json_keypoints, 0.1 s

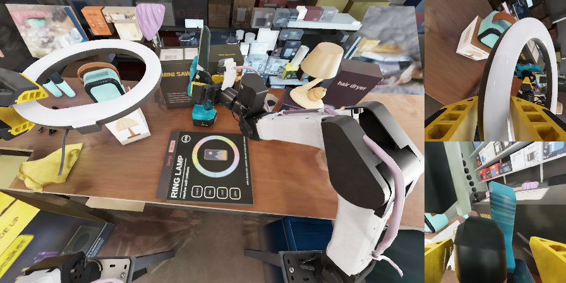R 519 3 214, 71 71 4, 69 -68 -25, 93. L 275 295 350, 73 -18 -66, 48 -56 67, 36. Camera 63 -7 548, 54 -2 -84, -2 -100 1
{"right": {"points": [434.2, -82.1, 209.1, 479.9, 41.1, 227.6, 558.1, -35.6, 199.9]}, "left": {"points": [187.9, 316.8, 429.7, 288.3, 279.3, 368.9, 261.7, 310.9, 331.2]}}

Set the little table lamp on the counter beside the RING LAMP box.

{"right": {"points": [402.5, -124.1, 217.7, 447.5, -0.4, 235.4, 526.7, -77.9, 209.3]}, "left": {"points": [187.8, 316.7, 429.6, 279.8, 289.5, 356.8, 270.3, 300.8, 343.3]}}
